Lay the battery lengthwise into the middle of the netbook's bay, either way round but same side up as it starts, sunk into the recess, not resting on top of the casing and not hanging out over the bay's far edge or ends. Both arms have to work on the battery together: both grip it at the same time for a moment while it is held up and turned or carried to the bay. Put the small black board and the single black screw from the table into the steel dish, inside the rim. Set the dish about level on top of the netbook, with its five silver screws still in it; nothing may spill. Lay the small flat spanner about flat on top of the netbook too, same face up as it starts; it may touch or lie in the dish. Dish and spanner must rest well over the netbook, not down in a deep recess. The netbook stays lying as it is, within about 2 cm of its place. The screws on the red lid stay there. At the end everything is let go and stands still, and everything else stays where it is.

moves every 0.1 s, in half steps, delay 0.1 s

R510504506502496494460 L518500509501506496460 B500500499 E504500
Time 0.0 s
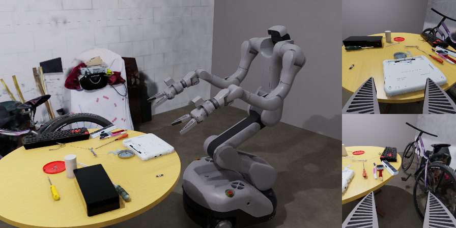C520 R466678774414541469464496593119e613652820 L508680666415547474469495595119e656653713 E500527

R521510512504494489460 L537500516503514493460
R526510521508490484460 L558504522502520488464
R531510525509488482478 L570506525503522486490
R527506525508490484486 L563506520503520486495
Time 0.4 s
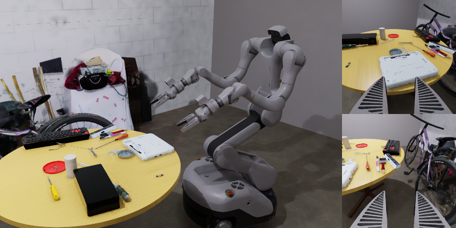C520 R471681777420550466459496591061e610652823 L515680670416552485479495598066e661653708 E500527

R528506521508490484500 L563506520501520485500
R533508521509488482500 L568504524501522485500
R528506521508490484500 L563504520501520487500
R527508525511490483500 L565504521499520487500
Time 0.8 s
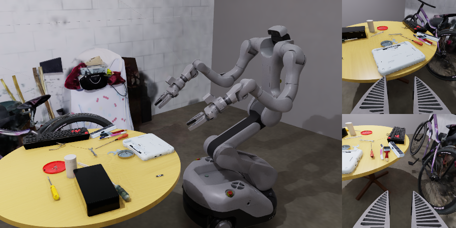C520 R478683781430561463451497587053e603650830 L527680675420559498493494600063e669650698 E500527

R533510525513490482500 L570504525499522485500
R530514550518492481500e418436636 L564504518499520485500
R537516566520490476500e420422630 L564504518497520486500
R539518573523490474500e423412618 L572504514495520485500
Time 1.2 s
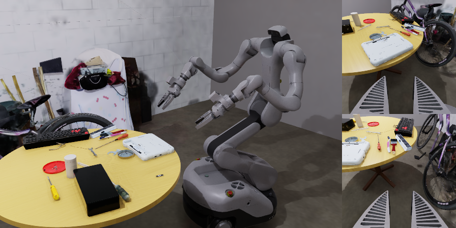C520 R485685780439568460444499583053e595644843 L539680682426566511509493599063e676643687 E500527

R527510575521492478500e436416593 L566504506495518485500
R519504574520494482500e446418574 L565506510495520485500
R509496561516494485500 L570504518495522485500
R508494540511494487500 L564504522494520487500
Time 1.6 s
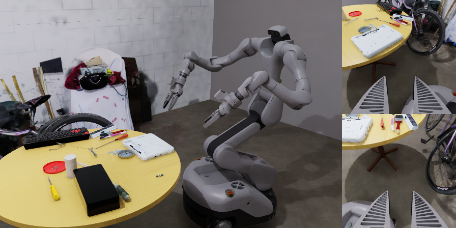C520 R494690790455582465437499578053e584631859 L551680685435573520522494597063e684630675 E500527

R513494527511492489500 L557504518494518487500e528432466
R515498523510492491500 L553504518496518488500e525428467
R509494521507494492500 L543500506495514492500
R509494516505496491500 L537502510496512494500
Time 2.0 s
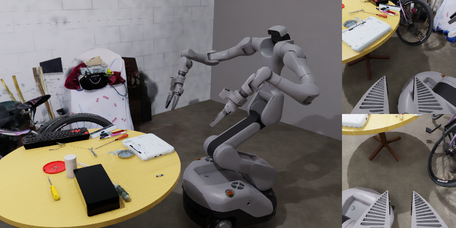C520 R499691795464588469432499574053e579622863 L562681689444579525534494594063e689618669 E500527

R506494511505498493500 L529502513498510495500
R503492510503498497500 L523502513498510495500e510450485
R503494508503498497500 L519500512500508496500e509446486
R504498506e490472509 L512496496
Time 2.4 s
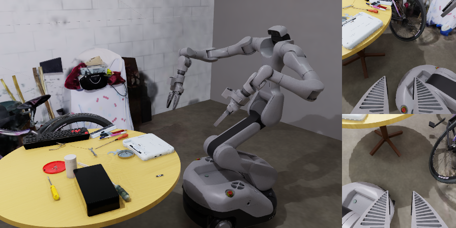C520 R501691797469591471431499572053e577616864 L567681692449581529540493591063e692610667 E500527

R502496505503498499500e491472512 L511498498498504499500
R493490506503498499500 L512502507499506497500e505464493
R500490500 L512502507499506497500e503462493
R501496503503498499500 L509498499
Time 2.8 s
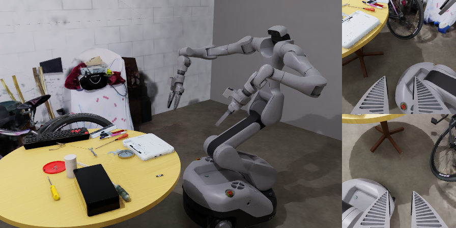C520 R502691798472592472430500571053e575613865 L570681693451582529543493590063e693604665 E500527

Re495480507 L504498500
Re495482507 L504502506
R490486498 L500500504
R494492498
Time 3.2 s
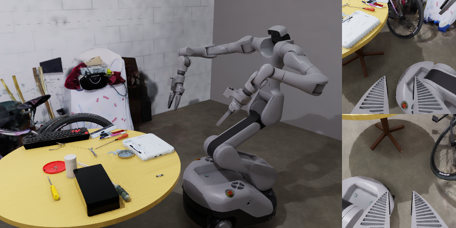C520 R503692799473593474429499571053e575610866 L571681692451582529544494590063e694602665 E500527

R497496497
hold
hold
hold
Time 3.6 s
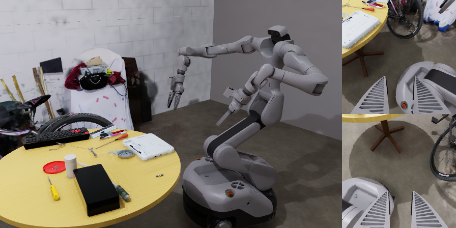C520 R502691799472592473429499571053e575610866 L571681692451582529544494590063e694602665 E500527

hold
B505500501
B510500502
B515500503
B519500503
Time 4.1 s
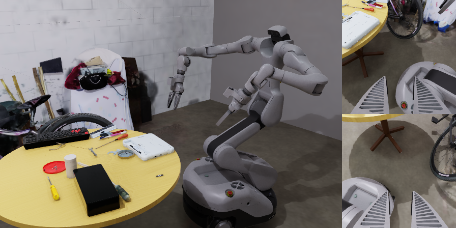C520 R502691799472592473429499571053e574610865 L570681692451582529544494590063e694602665 E500527

B521500503
B521500503
B521500504
B521500504
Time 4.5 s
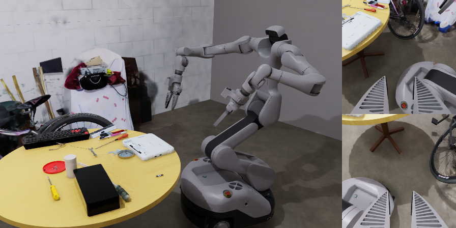C520 R498691797472592473429499570053e570610864 L567681691451582529543494590063e691602664 E500527

B522501504
B522501504
B522501504
B522501504
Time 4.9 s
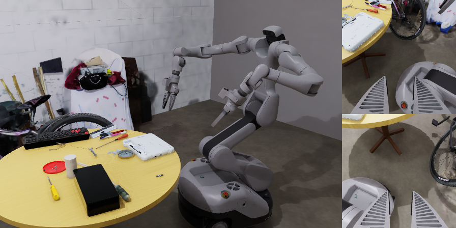C520 R493691794473592473428499570053e564610862 L562681689451582529542494590063e686602663 E500527

B522501504
B522501504
B522501504
B522501504
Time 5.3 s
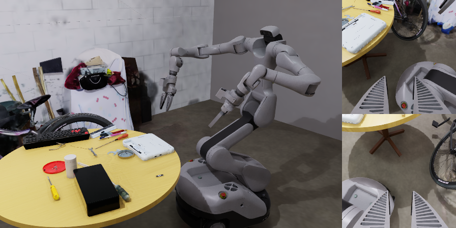C520 R489691792473592473428499569053e559610860 L559681687451582528542494591063e683602662 E500527

B522501504
B522502503
B522502503
B522502504
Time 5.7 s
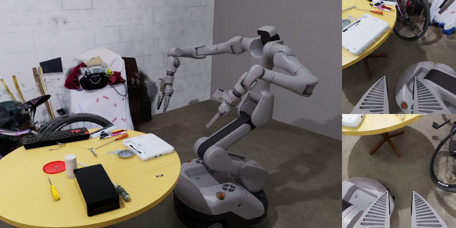C520 R484691789473592472427499569053e554610858 L555681684450582528541494591063e679602661 E500527

B522502504
B522501504
B522501504
B522501504
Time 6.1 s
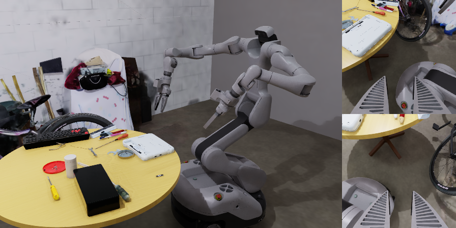C520 R479691786473592472427499568053e548610855 L551681682450582528540494591063e675602659 E500527

B522501504
B522502504
B522502504
B522502504
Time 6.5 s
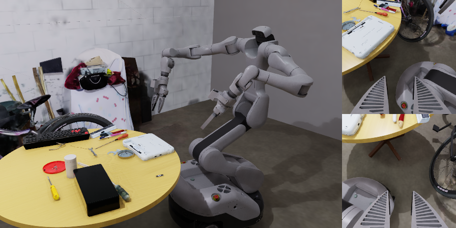C520 R474691783473592472426499567053e543610853 L547681680450582527540494592063e671602658 E500527

B522502504
B522501504
B522501504
B522501504
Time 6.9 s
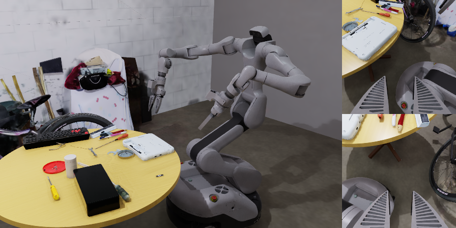C520 R470691780474592472426499567053e538610851 L543681678450582527539494592063e668602657 E500527

B522501504
B522501504
B522502504
B522502503
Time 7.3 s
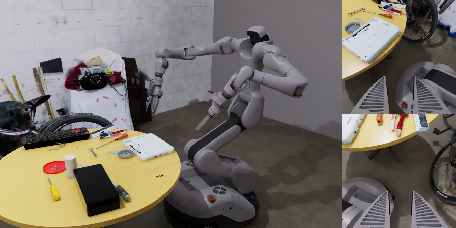C520 R465691777474592472425499566053e533610848 L539681675450582526538494592063e664602655 E500527

B522502504
B522502504
B522501504
B522501504
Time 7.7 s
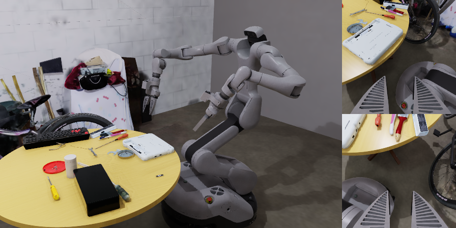C520 R460691774474592471425499566053e528610846 L535681673449582526538494592063e661602654 E500527

B522501504
B522501504
B522501504
B522502503
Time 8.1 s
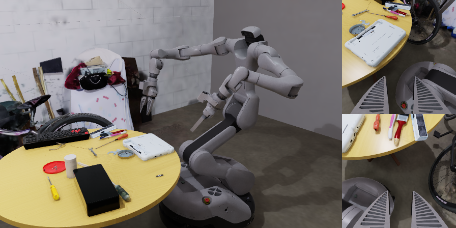C520 R456691772474592471424499565053e523610844 L532681671449582526537494593063e657602652 E500527

B522502504
B522502504
B522501504
B522501504
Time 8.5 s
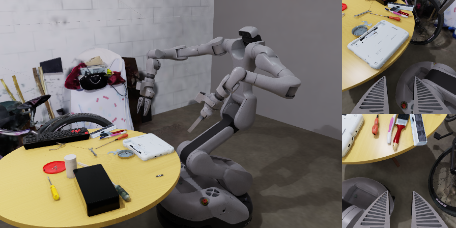C520 R451691769475592471424499565053e518610841 L528681668449582525536494593063e653602651 E500527

B522501504
B522501504
B522502504
B522502504
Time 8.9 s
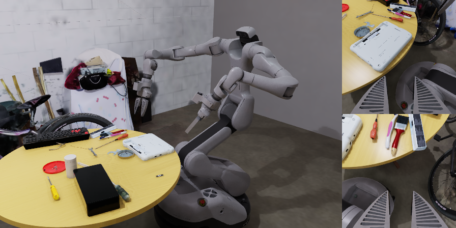C520 R447691766475592471423499564053e512610839 L524681666449582525535494593063e650602650 E500527

B522502503
B522501504
B522501504
B522501504
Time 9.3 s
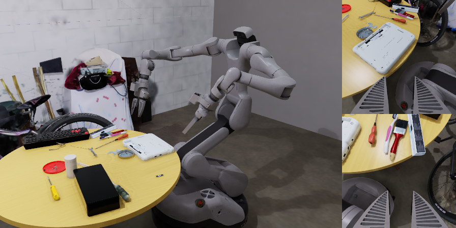C520 R442691762475592471423499563053e508610836 L520681663449582525535494594063e646602648 E500527

B522501504
B522501504
B522502503
B522502504
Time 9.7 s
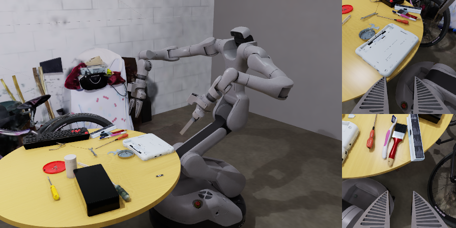C520 R438691759475592470422499563053e502610833 L517681661448582524534494594063e642602646 E500527

B522502504
B522501504
B522501504
B522501504
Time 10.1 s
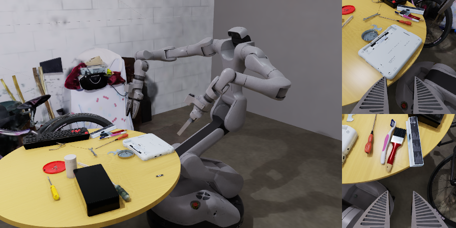C520 R433691756475592470422499562053e497610831 L513681658448582524533494594063e639602645 E500527

B522501504
B522501504
B522501503
B522502504
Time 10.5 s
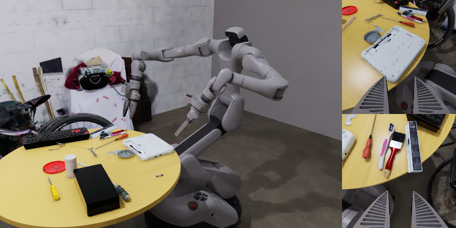C520 R429691753476592470421499562053e492610828 L509681656448582523533494594064e635602643 E500527

B522502504
B522502504
B522501504
B522501504
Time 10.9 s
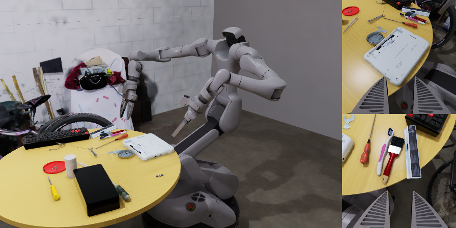C520 R425691750476592470421499561053e488610825 L506681653448582523532494595064e632602642 E500527

B522501504
B522501504
B522501504
B522501504
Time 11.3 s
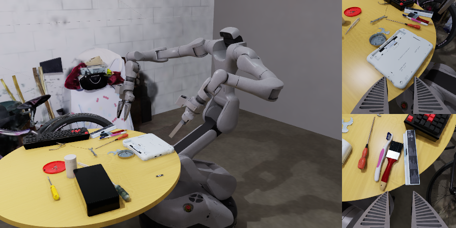C520 R420691747476592470420499560053e483610823 L502681651448582523531494595064e628602640 E500527

B522502503
B522502503
B522502504
B523501504
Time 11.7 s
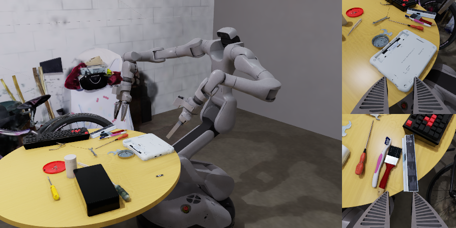C520 R416691744476592470420499560053e478610820 L498681648448582522531494595064e624602638 E500527

B523501504
B523501504
B522501504
B522501504
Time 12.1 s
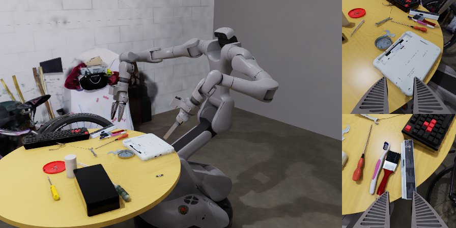C520 R411691740477592469419499559053e473610817 L494681645447582522530494595064e621602637 E500527

B522501504
B522502504
B522502504
B522502504
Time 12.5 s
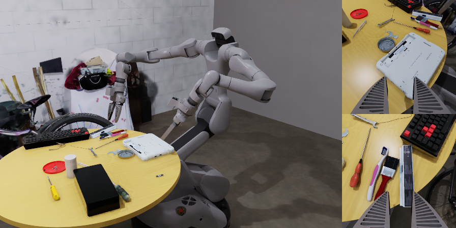C520 R407691737477592469419499559053e468610814 L491681643447582521529494595064e617602635 E500527

B522501504
B522501504
B522501504
B522501504
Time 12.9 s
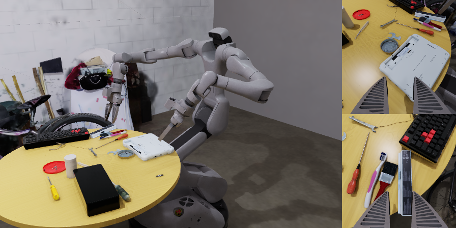C520 R403691733477592469419499558053e463610811 L487681640447582521528494596064e614602633 E500527

B522501504
B522501503
B522501503
B517501503
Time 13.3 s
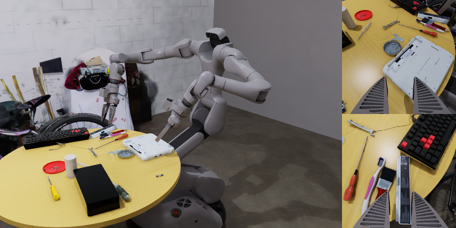C520 R399691730477592469418499557053e458610808 L484681637447582521528494596064e610602631 E500527

B512501502
B508501501
hold
hold
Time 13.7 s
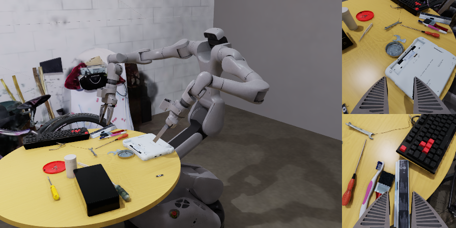C520 R396691728477592469418499557053e455610807 L482681636447582520527494596064e608602630 E500527

hold
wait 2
R492512498
R486526496
R484536495
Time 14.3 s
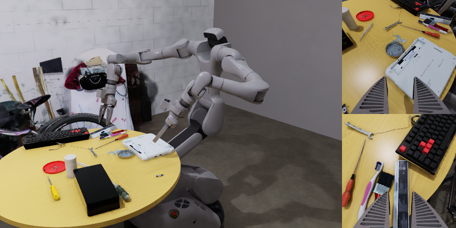C520 R395693728477592469418499557053e455610806 L481681635447582520527494596064e608602630 E500527

R485538493498502499500e496492495
R493536496e496490500
R485514493
R492512498
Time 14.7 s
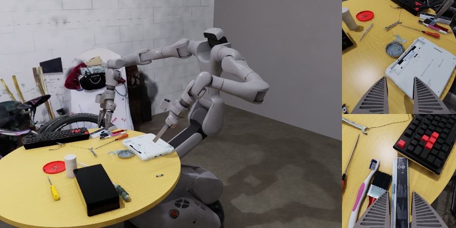C520 R393700727478592469418500557053e455610805 L481681635447582520527494596064e608602630 E500527

R496516502
R501512503501500498492
R502508504501500498492e497492501
R502506504501500498484e498492503
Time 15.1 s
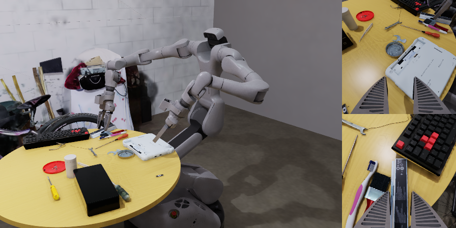C520 R393702727478592469418500557046e455611805 L481681635447582520527494596064e608602630 E500527

R494494499499500502484
R496496500499500502484
R497500501500500500484
R497500501500502500484
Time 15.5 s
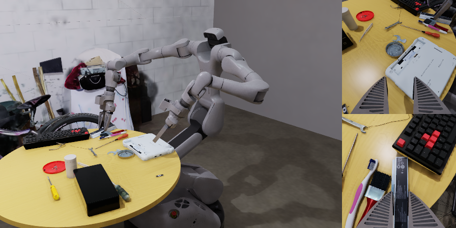C520 R393702727478592469418500557034e455610806 L481681635447582520527494596064e608602630 E500527

R497500501500500500492
R497500501500500500492
R497492501500500500492
R497484501
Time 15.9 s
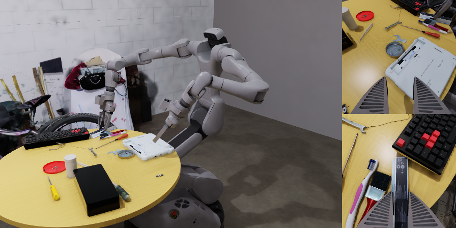C520 R393702727478592468418500557034e455610805 L481681635447582520527494596064e608602630 E500527

R497468501
R498454499
R497466498
R495484497e494482506
